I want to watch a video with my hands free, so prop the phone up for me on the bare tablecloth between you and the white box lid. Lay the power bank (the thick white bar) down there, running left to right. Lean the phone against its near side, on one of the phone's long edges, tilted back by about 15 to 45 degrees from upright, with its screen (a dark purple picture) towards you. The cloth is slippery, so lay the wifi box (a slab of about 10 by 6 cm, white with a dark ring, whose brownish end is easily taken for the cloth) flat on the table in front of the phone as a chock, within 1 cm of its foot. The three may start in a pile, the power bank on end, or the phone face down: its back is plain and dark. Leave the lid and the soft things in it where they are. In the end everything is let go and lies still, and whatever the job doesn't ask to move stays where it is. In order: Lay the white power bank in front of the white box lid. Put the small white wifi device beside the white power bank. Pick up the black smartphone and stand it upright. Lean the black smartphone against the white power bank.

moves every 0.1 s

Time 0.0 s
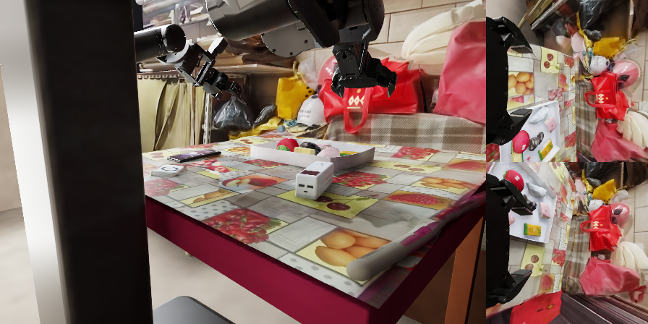C512 R578504461547555569583498445108e500473357 L491508534563558552564498424107e398474447

R491506489497499502464
R482513479495499503464
R478517473494499504473
R485512481496499503492e506493476
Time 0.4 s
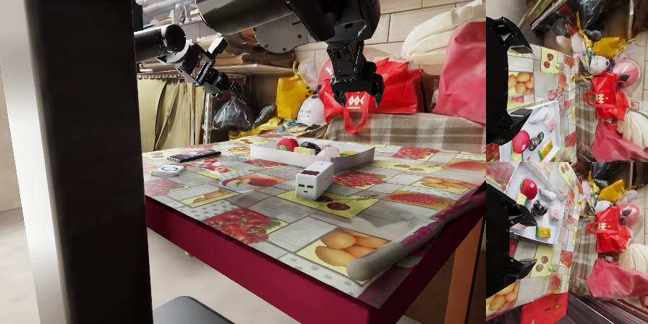C512 R572509455544561566584498446072e497472351 L491508534563558552564498424107e398474447

R486511482496499503500e510492474
R482514477494498503500
R476518474493498504500
R484512482495499503500
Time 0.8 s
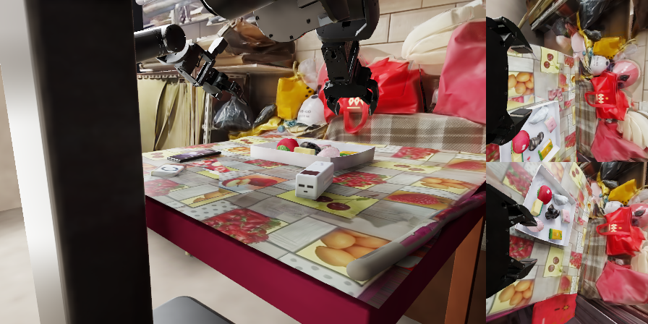C512 R565514446540567562585498447072e498469343 L491508534563558552564498424107e398474447

R484511482495499503500
R481513478495499503500e501490478
R478517472494499504500e500487474
R485512481495498503500
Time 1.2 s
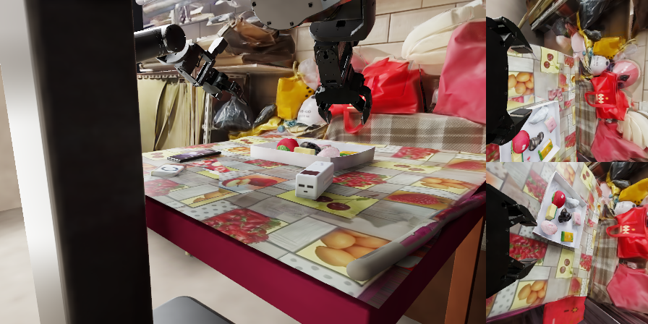C512 R558519438536573558586498449072e497465336 L491508534563558552564498424107e398474447

R485511482495499503500
R482512478495499503500
R477517472494499504500
R485512481495499503500
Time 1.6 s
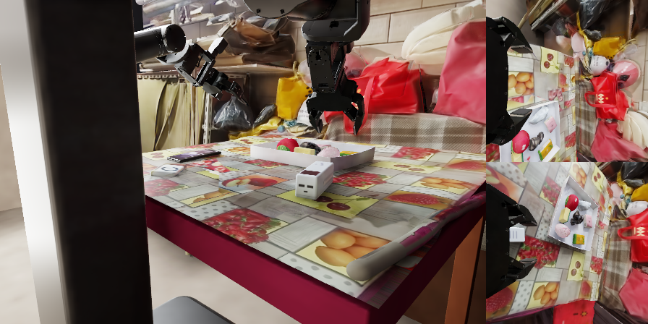C512 R551524430532579553587499450072e495462330 L491508534563558552564498424107e398474447

R485511481495499503500e500491487
R482512478495499503500e499488484
R479515474494498504500
R484511482496499503500
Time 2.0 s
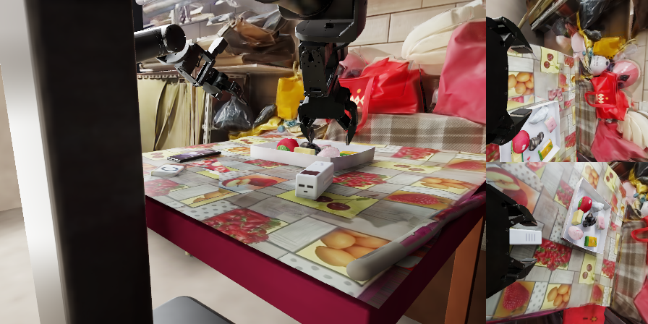C512 R544528422527583548588499452072e494459325 L491508534563558552564498424107e398474447

R487509485496499502500
R488508486496499502500
R488508486497499502500
R490507489498499502500
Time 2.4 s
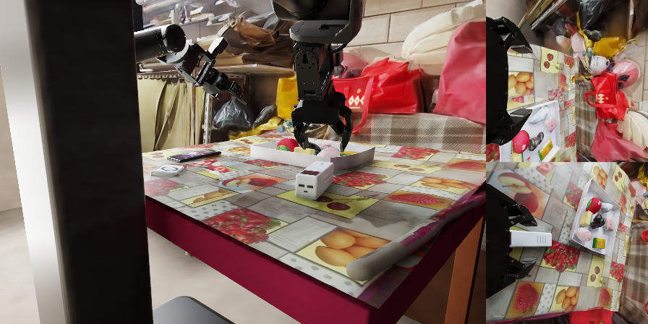C512 R540531417524586545588500453072e492457323 L491508534563558552564498424107e398474447

R492506490498499502500
R494505492
R494504493498500501500
R494504493
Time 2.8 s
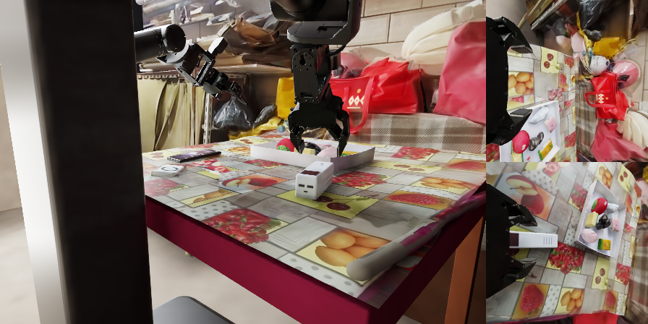C512 R538533414523587543588500453072e492455321 L491508534563558552564498424107e398474447

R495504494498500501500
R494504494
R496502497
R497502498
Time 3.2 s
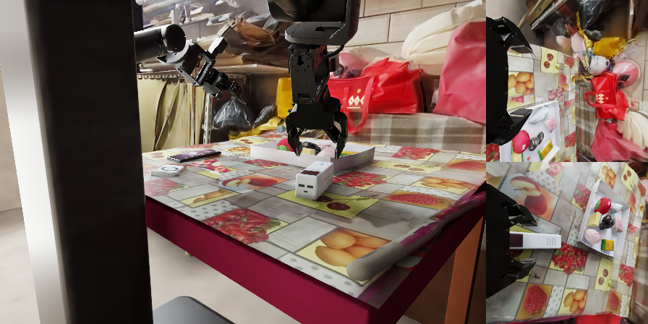C512 R536534412522588542588500453072e491455321 L491508534563558552564498424107e398474447

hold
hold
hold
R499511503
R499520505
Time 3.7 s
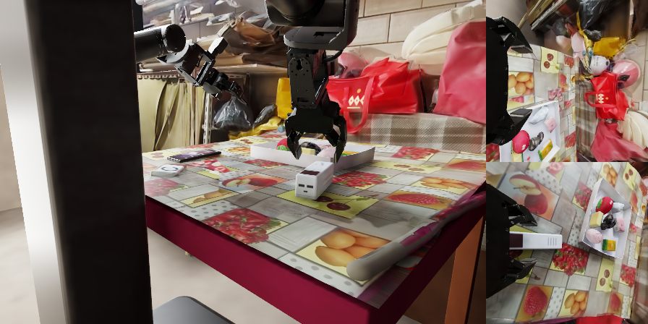C512 R536537413522588541588500453072e491455321 L491508534563558552564498424107e398474447

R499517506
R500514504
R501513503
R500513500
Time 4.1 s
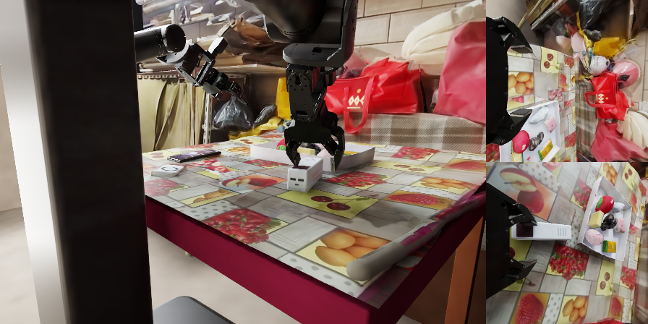C512 R536540416523587544589501454074e492457323 L491508534563558552564498424107e398474447

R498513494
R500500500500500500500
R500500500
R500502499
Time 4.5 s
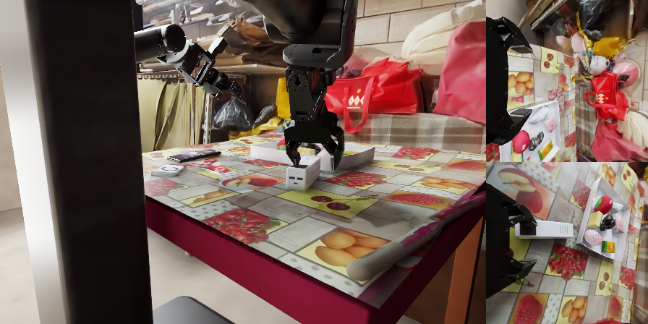C512 R536540416523587545589501453073e492457323 L491508534563558552564498424107e398474447

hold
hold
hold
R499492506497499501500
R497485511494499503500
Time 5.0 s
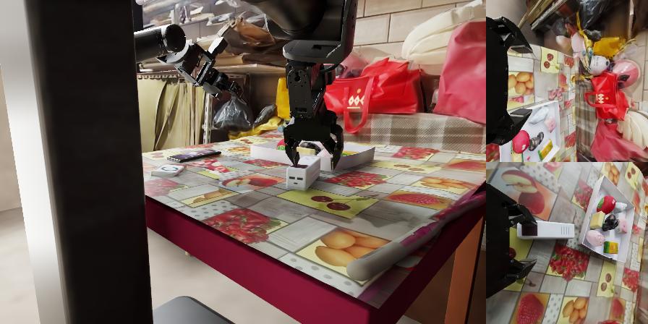C512 R535539417521589541589500454073e493459326 L491508534563558552564498424107e398474447

R497485520494499503500
R497490521494499503500
R497493520494498503500
R500495514497499501500
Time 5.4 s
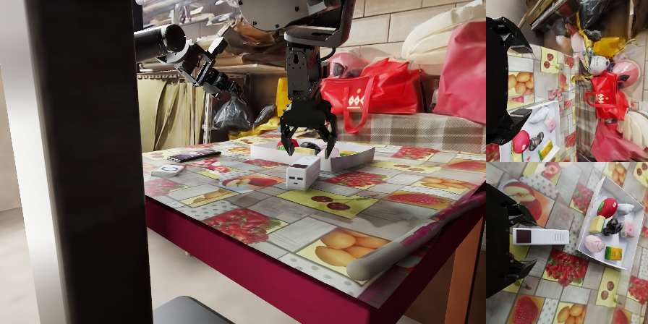C512 R534535423516593532590500456073e496466337 L491508534563558552564498424107e398474447

R500496512498499501500
R498499508496499502500e511507515
R499497511497499502500e512507516
R500497508497499502500
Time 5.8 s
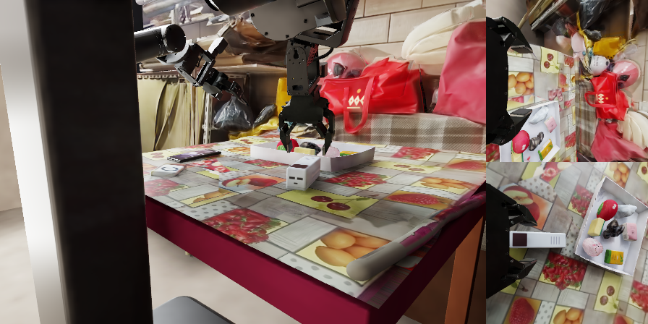C512 R533535426513595527590500457073e500469343 L491508534563558552564498424107e398474447

R499498508497500502500
R500498509497500501500
R505499504
R504499502
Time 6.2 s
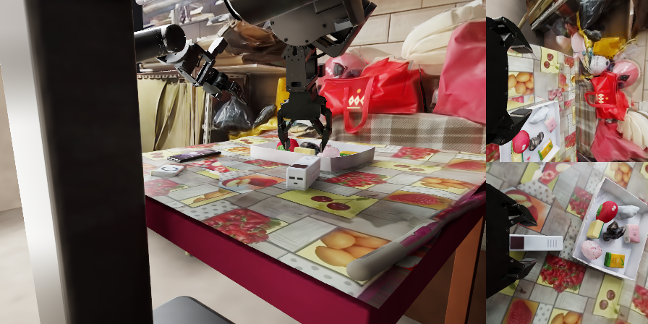C512 R532534428512596524590500457073e505470346 L491508534563558552564498424107e398474447

Re507499500
Re507499500
R502501499
hold
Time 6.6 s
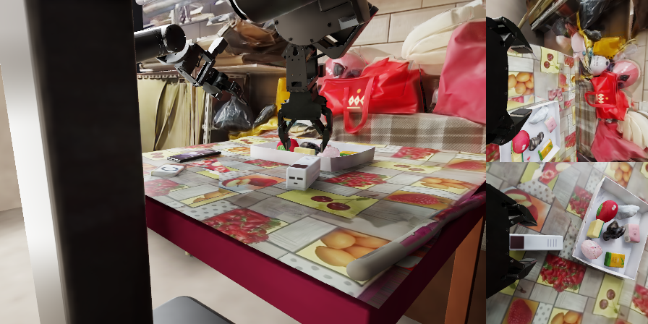C512 R533534428512596524590500457073e507469346 L491508534563558552564498424107e398474447

hold
hold
R500511500
R500520500
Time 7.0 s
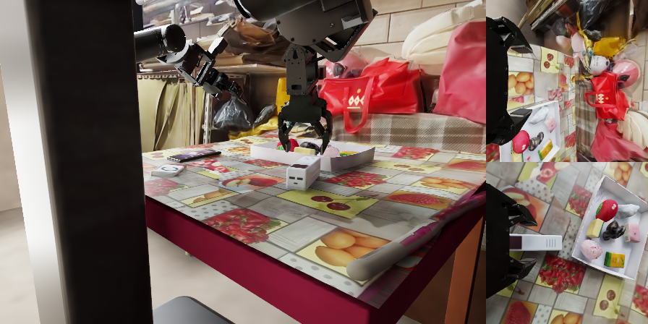C512 R533537429512596525590500457073e508469345 L491508534563558552564498424107e398474447

R499519498
R499515499e518495496
R500513500e519495496
R501513497
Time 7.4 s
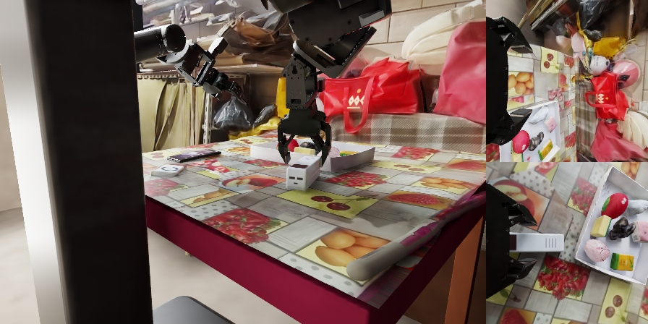C512 R533543429512596525590500457073e513467343 L491508534563558552564498424107e398474447

R500507499
R500506499
R501506500
R500508499e511497500
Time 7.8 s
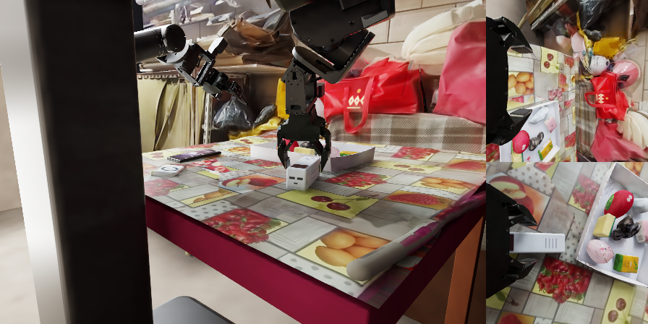C512 R532545429512596525590500457073e515467343 L491508534563558552564498424107e398474447

R500508500e512497500
R501508499
R500505500
R500502499499499500460
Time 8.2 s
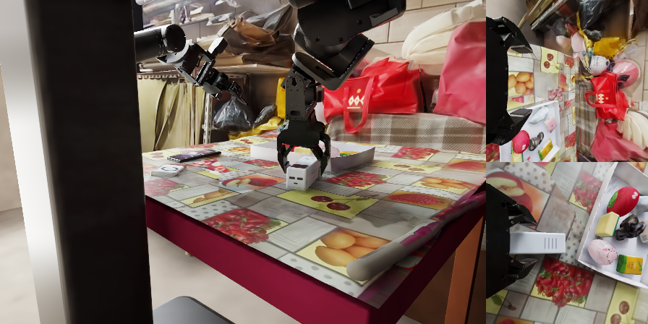C512 R532548429512596524590500457067e517466343 L491508534563558552564498424107e398474447

R500500499499499500460
R501500500500500500460
R500500500500500501460
R500500500500500501460
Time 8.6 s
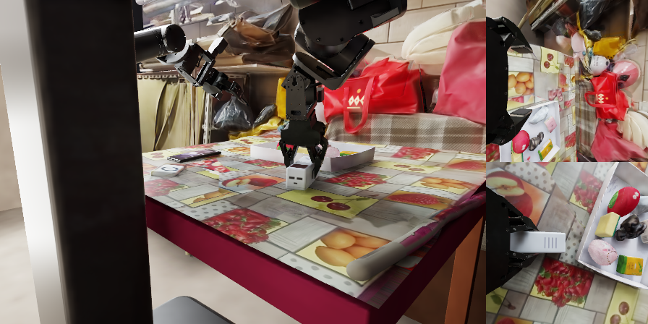C512 R533548429512596524591500458043e518466343 L491508534563558552564498424107e398474447

R500500500500500500460
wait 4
R499485501500499500490
R498469502500497500490
R497470512502492500490
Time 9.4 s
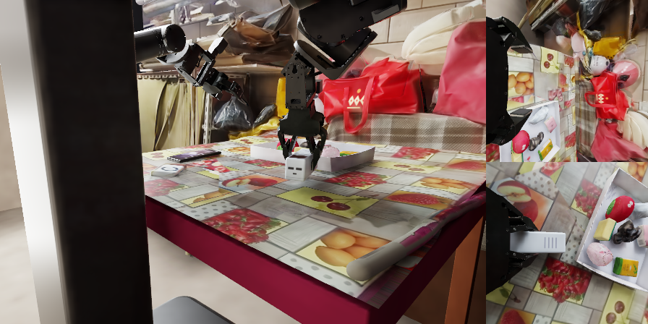C512 R531542428510597523592500462043e519466343 L491508534563558552564498424107e398474447

R495481517502488500490
R492490519501483499490e536492514
R490494522501481499490e542489517
R492498521500480499490
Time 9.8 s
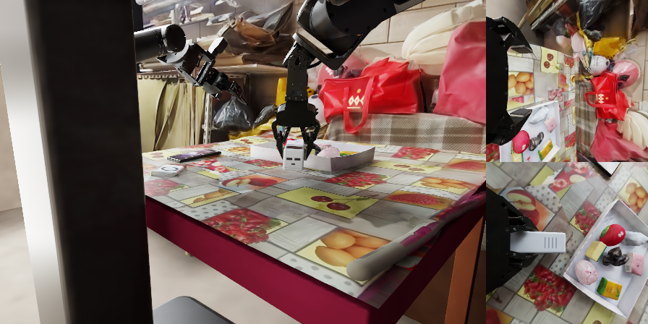C512 R527539435503597525599501484043e530463349 L491508534563558552564498424107e398474447

R492497522501480499490
R492497522501480499490
R491497522501480498490
R491496522501480498490
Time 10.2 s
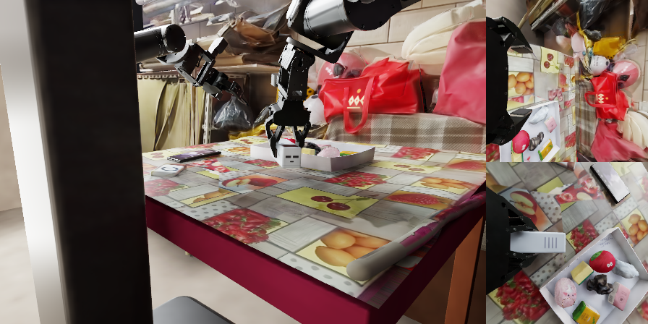C512 R522539442496597525599501513043e541459358 L491508534563558552564498424107e398474447

R491496522501480499490e529483531
R492497522501481499490e527482533
R493497521501480498490
R492497522501480498490
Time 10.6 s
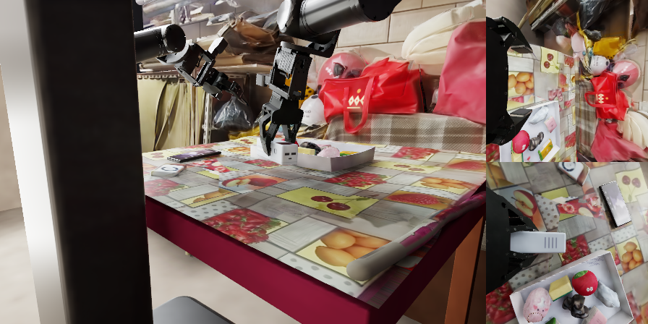C512 R517539449489597523592501540043e550453370 L491508534563558552564498424107e398474447

R490496523501480499490
R490496523501480499490
R491496523501480499490
R491498522501481499490
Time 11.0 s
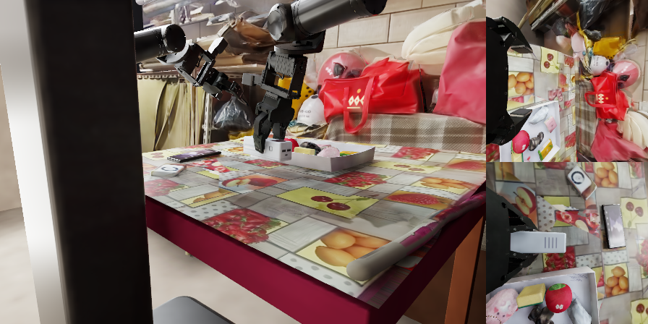C512 R512538456483597519577501564043e554448382 L491508534563558552564498424107e398474447

R493500520502483498490
R496500514501490499490
R499503508501496499490
R501506506501498499490
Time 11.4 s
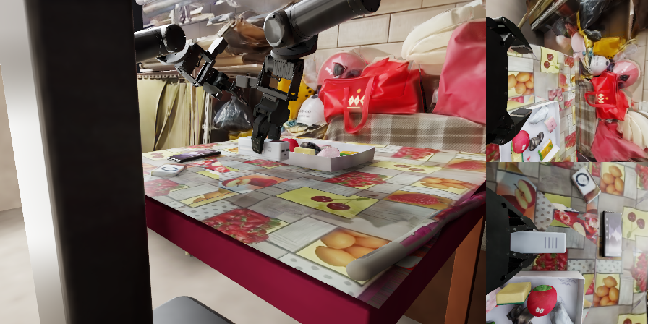C512 R511540460482597518568500573043e554446389 L491508534563558552564498424107e398474447

R499507504
R498506504501498500490
R498505505
R498506503500498500490
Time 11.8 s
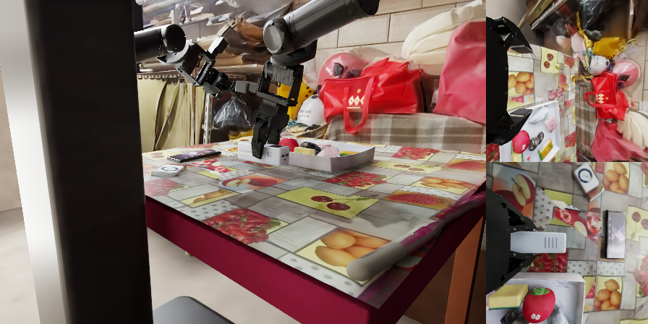C512 R511543461482597517567499574043e554446390 L491508534563558552564498424107e398474447

R498505504
R499503504
R499500504
R499499503
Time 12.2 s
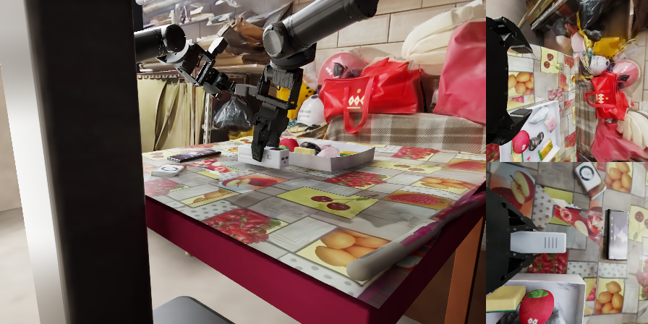C512 R511545461482597517566500575043e553447391 L491508534563558552564498424107e398474447

R498498503
R498498503
R498498502
R499498502
R499499502
R500499502
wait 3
R500502501
R500505501
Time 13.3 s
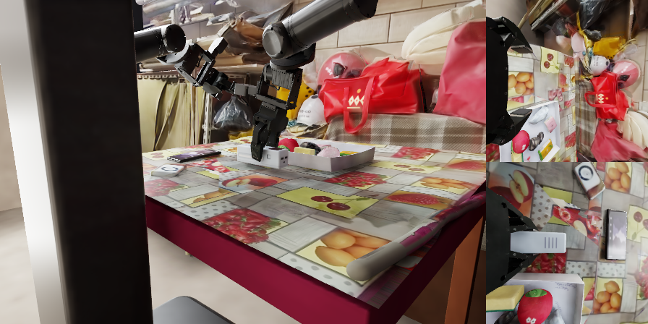C512 R511545462481597518566499575043e553447391 L491508534563558552564498424107e398474447

R500507500
R499506498
R499506497
R498505497
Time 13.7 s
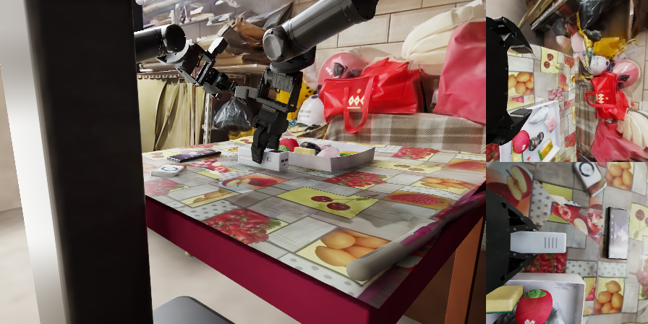C512 R511547462482597518566499575043e552447391 L491508534563558552564498424107e398474447

R498505497
R498505498
R499505498
R499505497
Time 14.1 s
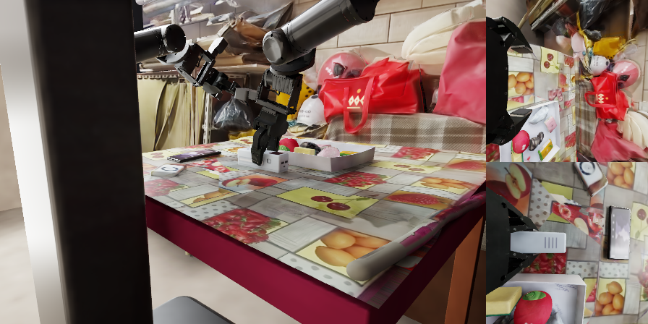C512 R511548463481597518566499575043e552448392 L491508534563558552564498424107e398474447

R499505497
R500500500
R500500500500500500490
hold
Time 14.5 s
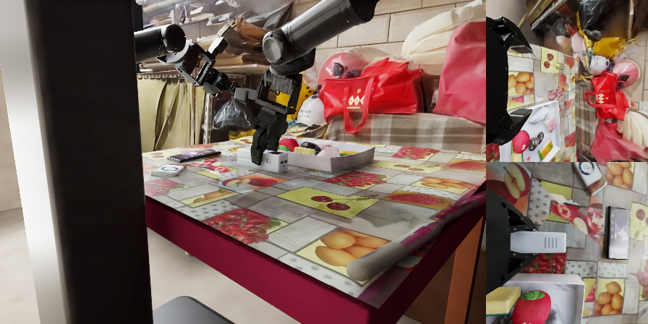C512 R510548463481596518566499575043e552448392 L491508534563558552564498424107e398474447

hold
R500501498500500500515
R500501498500500500515
R500501499500500500513
R501502498
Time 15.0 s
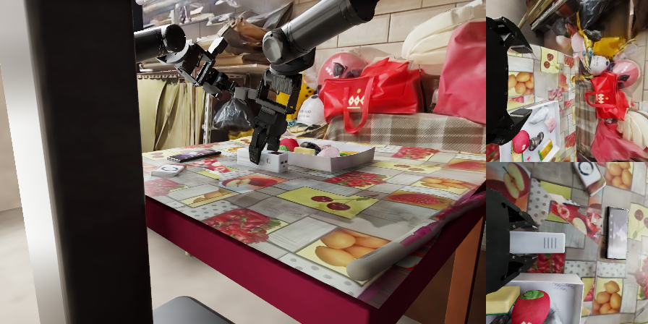C512 R510548463481596519566498575056e552448392 L491508534563558552564498424107e398474447

R501502498
R501501498
R501501498
hold
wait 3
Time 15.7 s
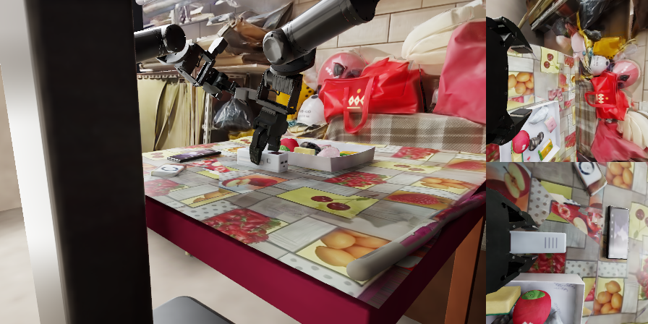C512 R511548463481596519566498575057e552448391 L491508534563558552564498424107e397474447

R500495500 L496504490502507503476
R500489500 L491508480503515505476
R500484502 L487511475503518507481
R502482504 L487512475504518508495e459484520
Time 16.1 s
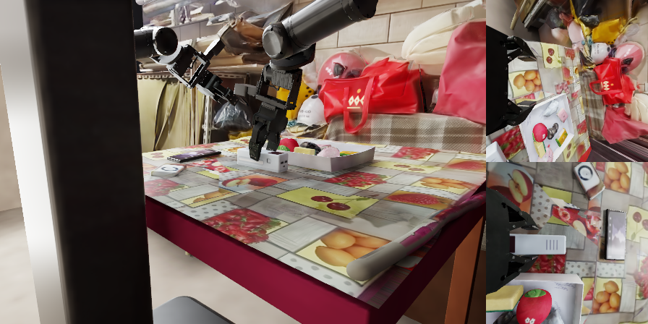C512 R510544462481597518566499575057e553447391 L488511527568561541548505412084e387470451

R503483503 L489511474504518507500e462482521
R503484502 L488512473503518507500
R504485501501501500500 L488511473503518507500
R505485500501502501500 L488511474504519507500
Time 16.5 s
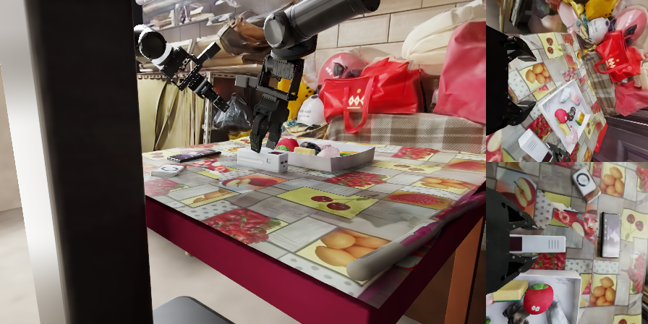C512 R511539461481596518567499575057e555444389 L483515516571566526523514404084e374463459

R507486499 L488511474504519507500
R507486499501502500500 L488512474503518507500
R508487497502503501500 L488511474503518507500
R508488497502503501500 L488511474504518507500
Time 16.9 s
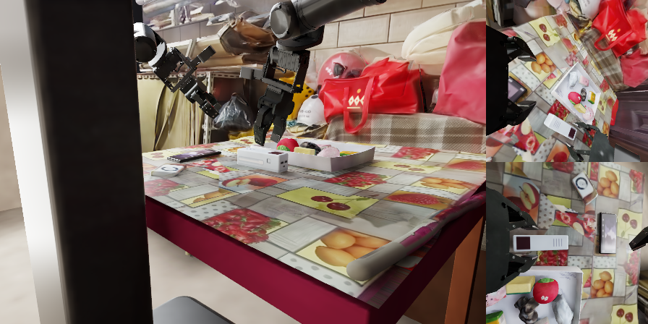C512 R514534460481596520569498572057e558442385 L478519507569571512496520402084e366456466

R509490494501503501500 L488511473504518507500
R508489494501503501500 L488511473503518507500
R511490492501503501500 L488511474503518507500
R511491492502503501500 L488510475503518507500
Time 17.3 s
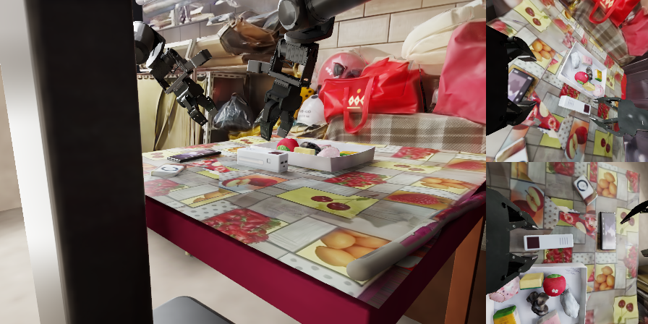C512 R518530457481596522572498570057e560440380 L473524496563578498469523408084e363450473

R511492491502504502500 L488510475503518507500
R511492491501504502500 L489510475504518506500
R512492491501504501500 L489510474504518506500
R512491491502504501500 L489510474503518507500
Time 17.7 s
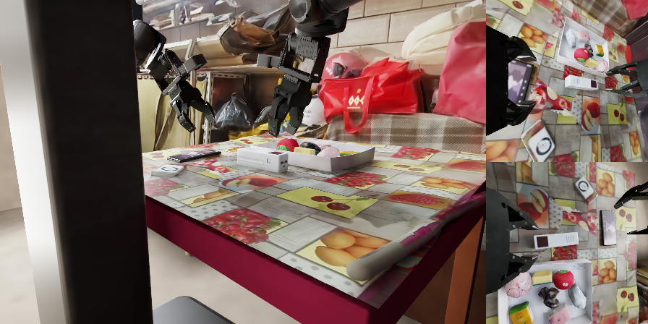C512 R523528452480595525576498565057e562438372 L468528486553584488444524421084e362446479

R512492490502504502500 L489509475503518507500
R513492490502504502500 L489508476503518506500
R513492491502504501500 L489509475503518506500
R512492491502504501500 L489510476503518506500
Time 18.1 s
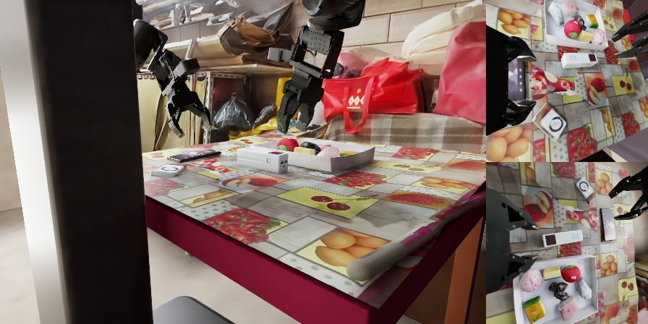C512 R528525448480594529579498561057e564434364 L463532476541589480423521439084e364445483

R511492491501504502500 L488510475503518507500
R512492490501504502500 L487510477504518507500
R513491491502504501500e499494480 L489510476503518506500
R513492490502504501500e499494480 L490510475503517506500
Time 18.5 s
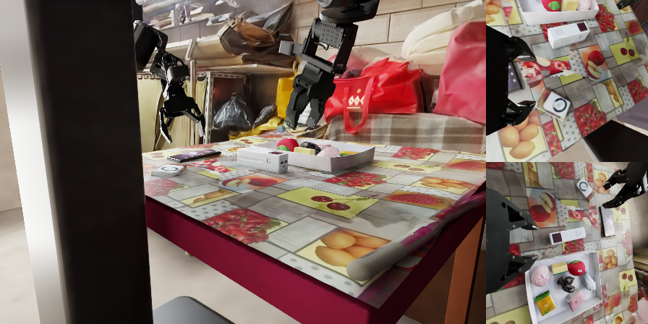C512 R533522444480593532582499557057e564431357 L458536467526594476409515463084e367446484

R511493490502504502500 L489510475503517506500
R512493490501504502500 L489510474503518507500
R511492491501504501500 L490509478503516506500
R509493493501503501500 L493507481502513504500
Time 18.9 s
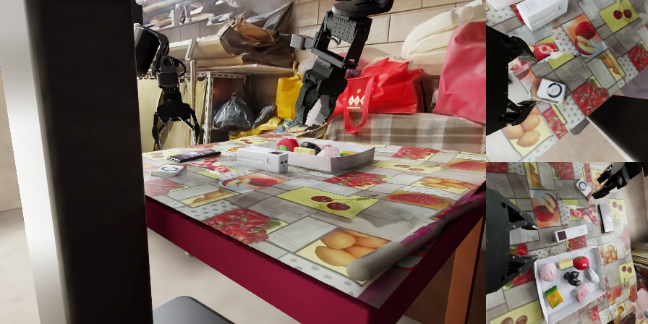C512 R537519440480592534585500552057e564427351 L453540458511596476401508486084e370450483

R507495494 L493506485502511504500
R505497497501501500500 L497504491501506503500
R504496499501502500500 L498503492501505502500
R503496498 L497503493501506502500
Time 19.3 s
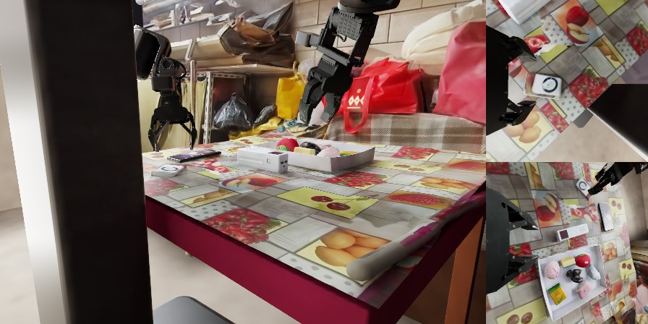C512 R539518438480592535587499550057e564425348 L451541454505597477400504496084e372452483

R504496498 L497503491500506502500
R503497498501501501500 L497503494501505502500
R503497499 L497503494501505502500
R504497498 L497503493501505501500
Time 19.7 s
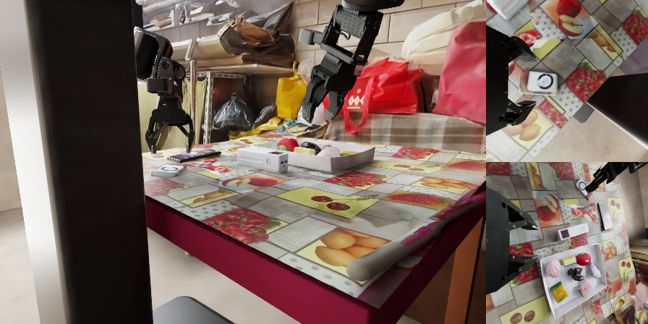C512 R540517437480591536587500549057e564424346 L450542451501598478400502504084e373453482

R504497498501501501500 L498503494501504501500
R502498500 L498502496
hold
hold
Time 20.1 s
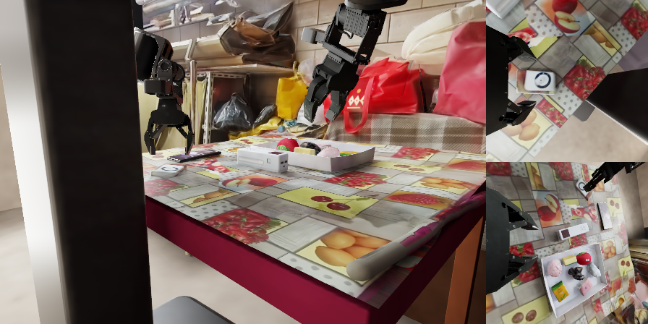C512 R541517436480591537587500549057e564423345 L449543450499598479400501507084e374454482

hold
R500499502
R500499501
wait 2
L500506500500502500500
L499512501500503500500
L499513502500503500500
L499510502
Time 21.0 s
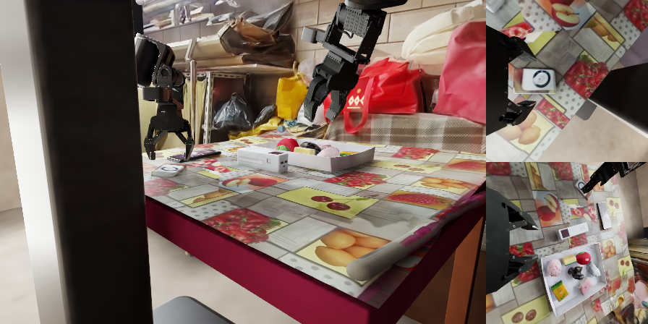C512 R541517437480591537587500548057e564423345 L449547450498598479401500510084e375455482

L500506501
L500505500
L501506500
L501507500
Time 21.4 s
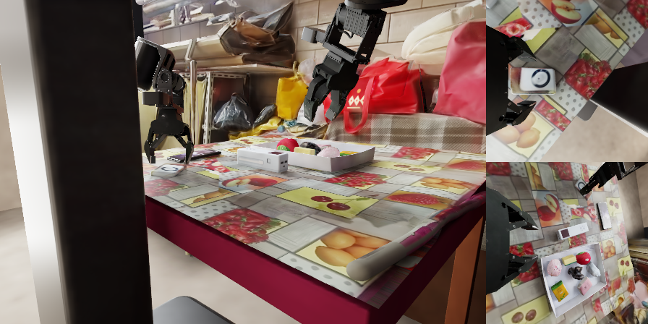C512 R541517437479591537587500549057e564423345 L449549450498598479401500511084e376456482

L501507500
L500506500
L500503500500501500460
L501501500500501500460
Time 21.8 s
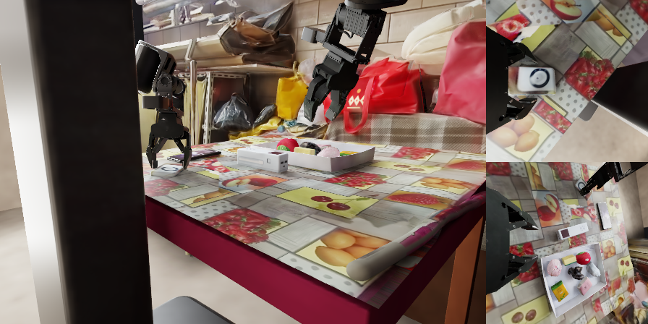C512 R541517437479591537587500549057e564423345 L449551450498598479401500511067e377456481

L501500500500500500460
L500500500500500500460
L500500500500500500460
L500500500500500500460
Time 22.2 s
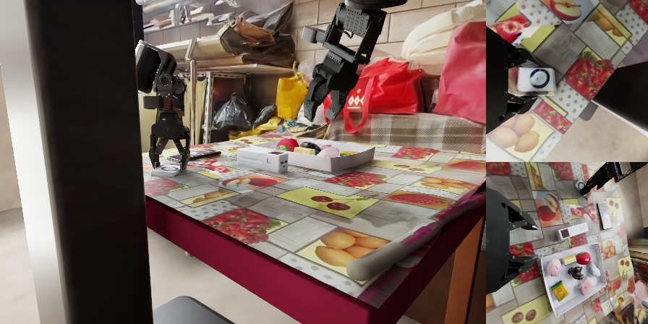C512 R541517437479591537587500549057e564423345 L449551450498598479401500512061e377456481

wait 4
L502485500500498500490
L505470500500497500490
L515472499500493499490
L522482498500488499490
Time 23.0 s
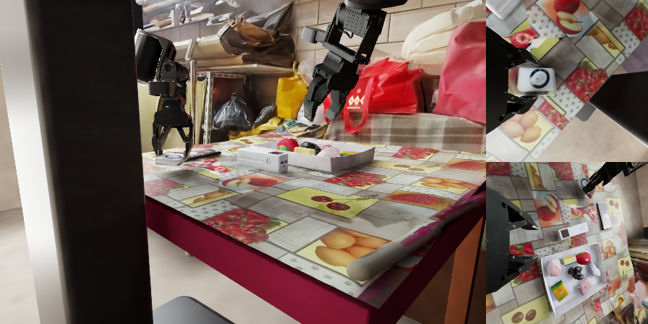C512 R541517437479591537587500549057e564423345 L452543451499598480400500504061e376456481

L530491496499484499490
L533496496499482499490
L534499497500482499490
L533500497500482500490
